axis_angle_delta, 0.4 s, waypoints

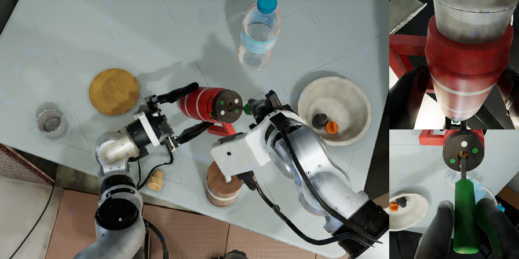R 342 -87 243, 56 26 -79, 57 57 60, 18. L 386 6 116, 58 -81 8, 63 51 58, 59. Camera 87 -28 937, 30 4 -95, 15 -99 0

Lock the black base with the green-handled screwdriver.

right position: 0.1 0.2 -0.2; rotation: 0.36 0.49 -0.80 4.3; gripper: 0.4
left position: 0.0 0.0 0.0; gripper: 4.6
